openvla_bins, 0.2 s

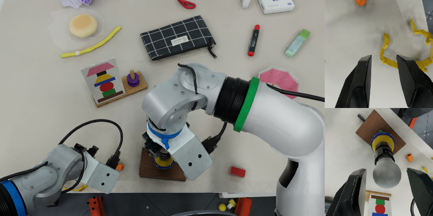R 6 71 505, 0 43 90, -77 57 -28, 51. L -179 131 604, -7 21 97, -47 85 -22, 29. Camera 671, 0 -44 -90

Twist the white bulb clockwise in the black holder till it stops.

128 128 128 129 128 128 26 128 128 128 128 128 128 87
